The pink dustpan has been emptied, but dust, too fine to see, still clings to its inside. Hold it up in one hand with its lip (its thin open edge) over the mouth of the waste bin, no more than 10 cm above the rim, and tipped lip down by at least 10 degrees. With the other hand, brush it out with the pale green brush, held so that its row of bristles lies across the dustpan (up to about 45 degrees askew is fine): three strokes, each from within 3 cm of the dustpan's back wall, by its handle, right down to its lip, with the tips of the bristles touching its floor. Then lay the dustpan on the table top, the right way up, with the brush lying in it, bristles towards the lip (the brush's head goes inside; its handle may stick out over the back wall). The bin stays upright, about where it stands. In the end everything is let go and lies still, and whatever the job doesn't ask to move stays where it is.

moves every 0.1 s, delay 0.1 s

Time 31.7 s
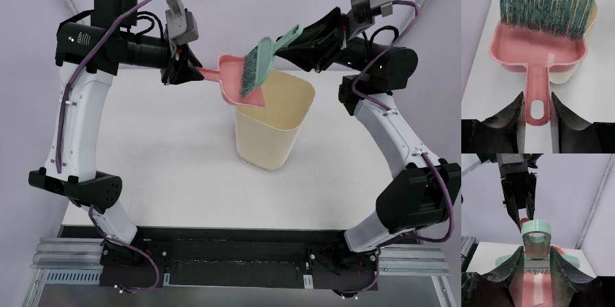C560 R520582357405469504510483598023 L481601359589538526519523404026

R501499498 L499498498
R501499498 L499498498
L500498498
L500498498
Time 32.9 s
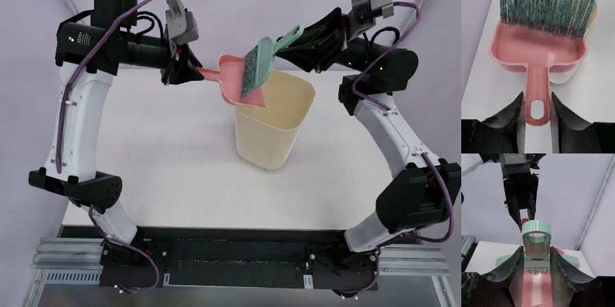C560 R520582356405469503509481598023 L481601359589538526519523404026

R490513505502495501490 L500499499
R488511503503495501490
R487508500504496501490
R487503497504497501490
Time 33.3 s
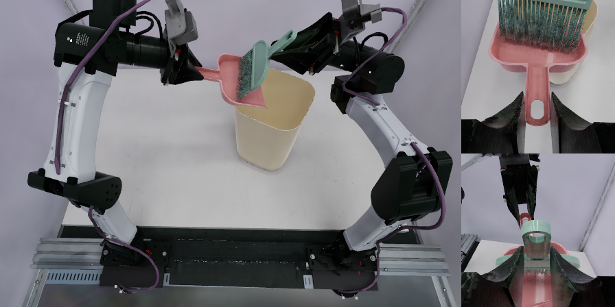C560 R517587359405469499505481598023 L481600358589538527519523405026

R488501496503498501490
R491500498
R495500501
R497499503502504502490
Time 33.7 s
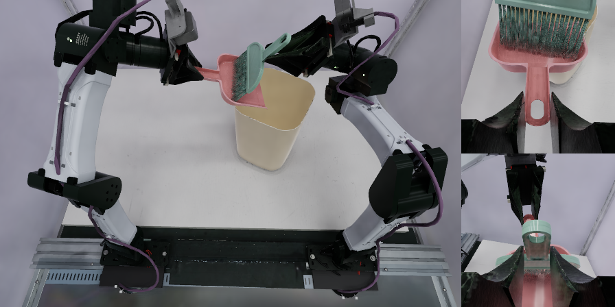C560 R515587357405468496503479598023 L481600358589538527519523405026

R498499504502507503490
R500500504500511504490
R502500503497514505490
R503500503495517506490
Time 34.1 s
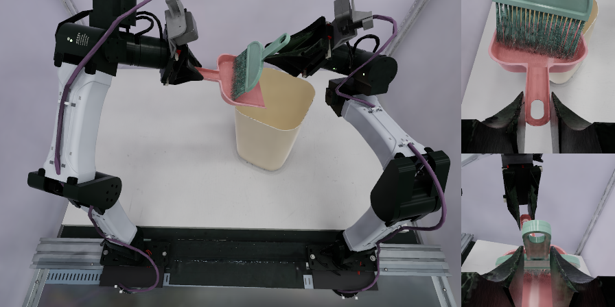C560 R515588357406467501509477597023 L481601359588538527519523405026

R503500504494518506490
R504502507493519506490
R504505509492520506490
R505508511492520505490
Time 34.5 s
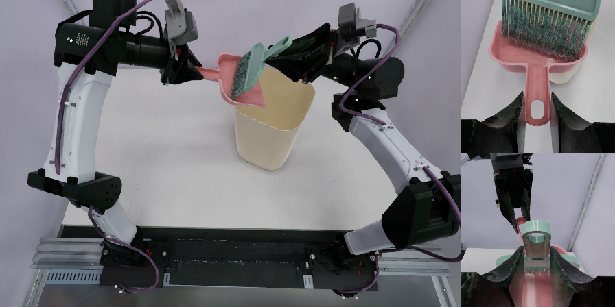C560 R516586356408464515523483596023 L481600359589538527519524405026

R505511510491519505490
R508513509491517505490
R510515508490516505490
R514516506491511503490
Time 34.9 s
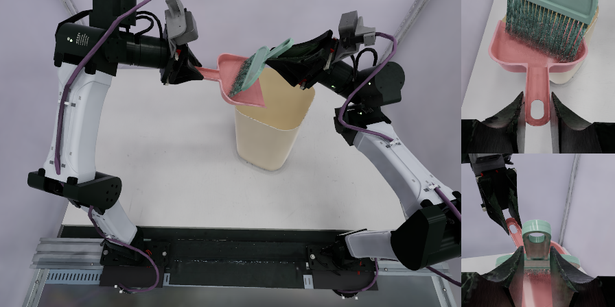C560 R517589356413462531536493593023 L481600359589538527519524405026

R516515504493507502490
R521515505495503501490
R526519507495500501490
R530520509495498501490
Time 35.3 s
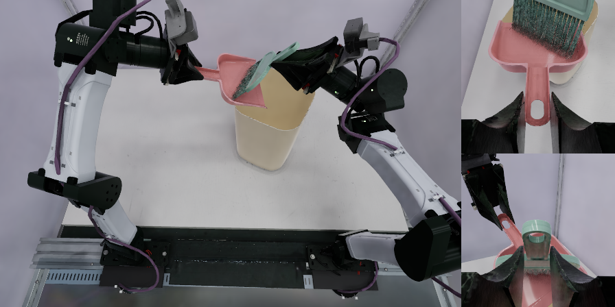C560 R523591358416462539542499591023 L481601359589538527519524405026

R530521508495496501490
R529523507496495500490
R529524505497495500490
R528525504498496500490
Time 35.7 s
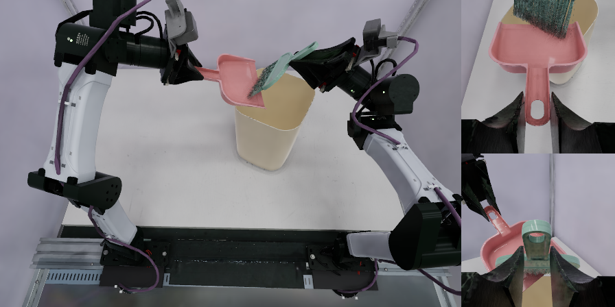C560 R534596363417462541542504591023 L481601359589538527519523405026

R528526503499496500490
R526525503499496500490
R524523503500497499490
R516518499500497499490
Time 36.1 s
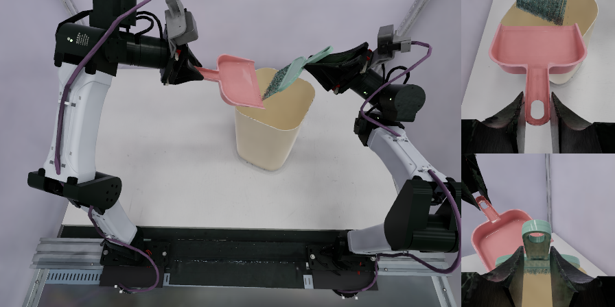C560 R543601367417462541541507591023 L481601359589538527519523405026

R511506495
R508498493
R508494494
R507493497501500500490
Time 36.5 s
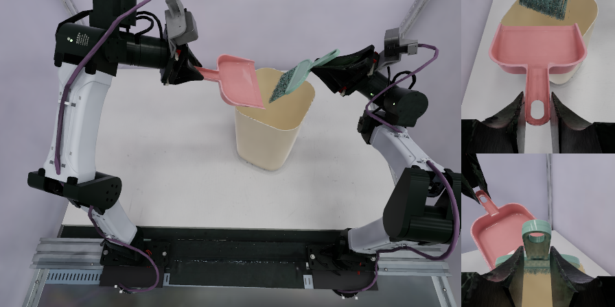C560 R546602366416462539540507592023 L481601359589538527519523405026

R506491498
R505491498
R505490498502501500490
R505490498
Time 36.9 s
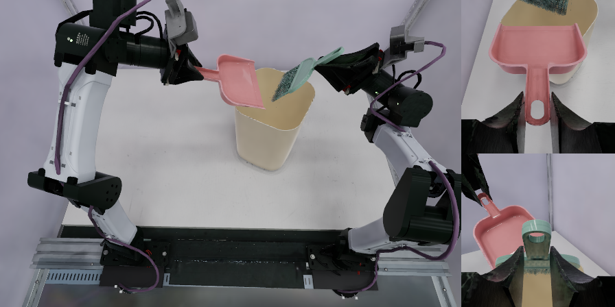C560 R548600366416461539540506592023 L481601359589538527519523405026

R505490498
R504491498
R503493498
R502496498
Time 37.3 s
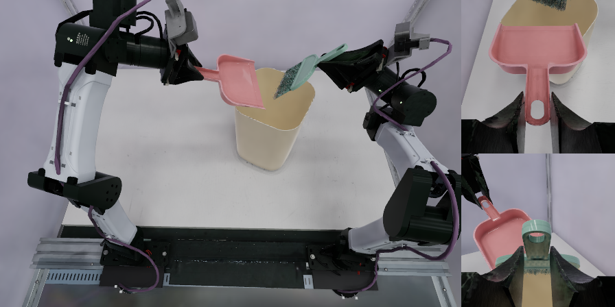C560 R548598366417461539540505591023 L481601359589538527519523405026

R502497498
R502497498
R502497498
R501497498
R501497498
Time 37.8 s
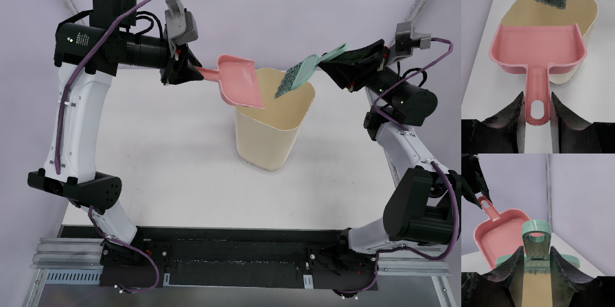C560 R549598366417461539540506591023 L481601359589538527519523405026

R500497498
R500497498
R500498499
hold
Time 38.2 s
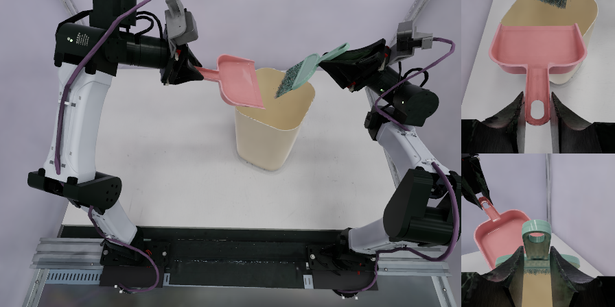C560 R549597365417461539540504591023 L481601359589538527519523405026

hold
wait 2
R505500504503505495490 L506498493498499498490
R511499508505509491490 L513496486497498497490
R518496510506512487490 L522495475496498496490
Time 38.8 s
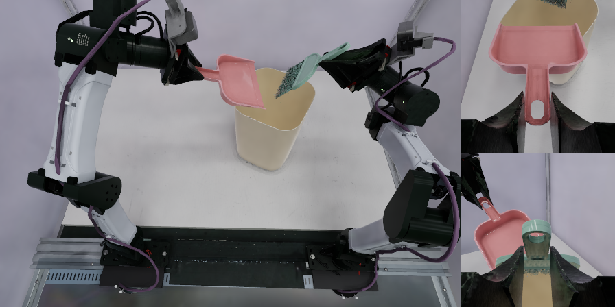C560 R550597366417463541543503590023 L482602358589538526519520404026

R522494509507514485490 L527489466498498495490
R520496509505513486490 L523486468501497495490
R520500507504512486490 L521487471502496495490
R521502507503512485490 L522492474501496495490
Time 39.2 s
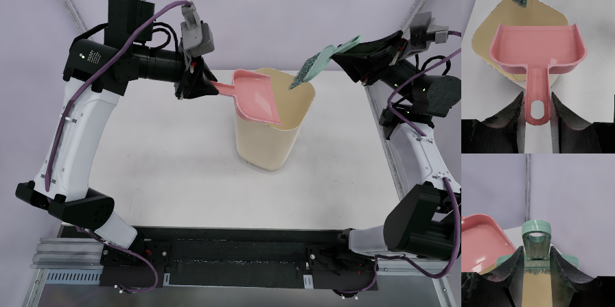C560 R556593367418470549554491584023 L491600346591535521517516403026

R523503506503512485490 L524497475500496496490
R523502503502512486490 L526501475500496496490
R521502499501511487490 L525501476501496496490
R520502497500511487490 L524502476501495495490
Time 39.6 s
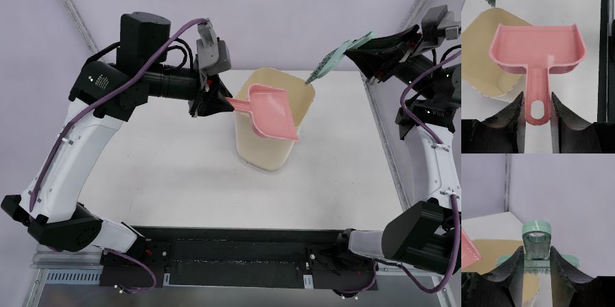C560 R563590366422478559563481576023 L500603334593534517514512402026

R519506498500511486490 L524503477501495495490
R518510499501512485490 L524506478501495494490
R518514500501512485490 L524507480501495494490
R515520502499511486490 L524511483501494495490
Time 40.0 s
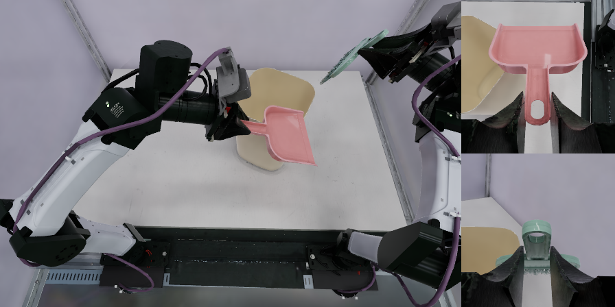C560 R568589364427486567568471568023 L509608323594533513511508401026

R514523504498511486490 L524513485501494495490
R511525505498511486490 L524515486500493495490
R509530505497511485490 L522519490500492495490
R505533503497509483490 L522521493500492496490
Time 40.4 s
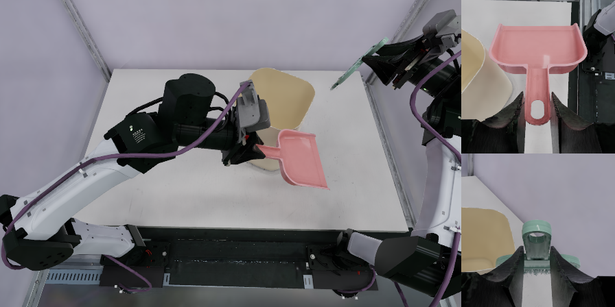C560 R571594363433496574571464561023 L517617314593534511510505401026

R503535502496508482490 L521522496500491495490
R498537500495505480490 L520524501500490496490
R497538497495503480490 L520526504501489496490
R496538495495502479490 L519526507501489496490
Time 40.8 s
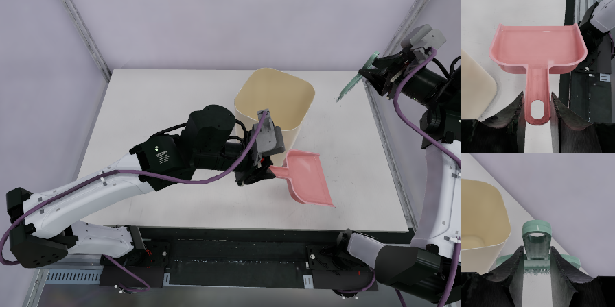C560 R572603363439510579569457558023 L522630309592537512513501401026

R496538493494500479490 L519528511501488496490
R495538492494499479490 L518532514501488497490
R495539491493497480490 L518536516501487498490
R495538490493496480490 L515538517501487498490
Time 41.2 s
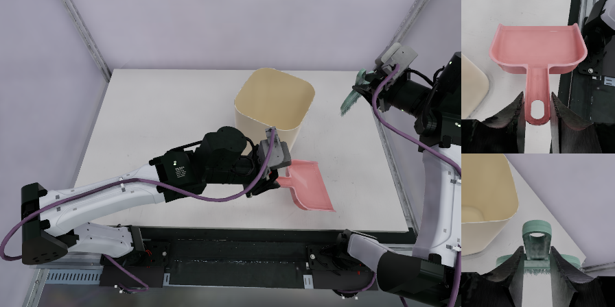C560 R571613359444527579562450561023 L526642309591539517519500402026

R495538489493495481490 L513537517501487498490
R495538488492495481490 L512536517502487497490
R496538488492494481490 L510535517502488497490
R496540488491493482490 L508536516503489497490
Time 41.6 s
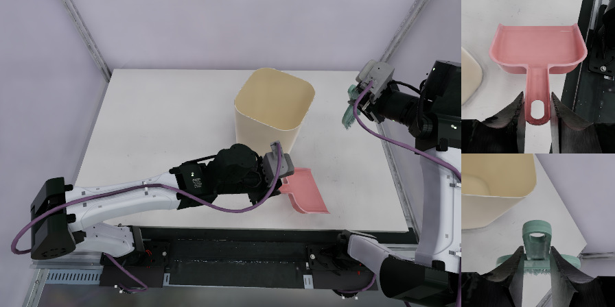C560 R569622355449542575551445566023 L528657311588542523526498403026

R497541488490492482490 L506536515503490497490
R498545486489491481490 L505536513503491496490
R498549484487490480490 L505536511503492496490
R498543487489491484490 L505524509503494495490
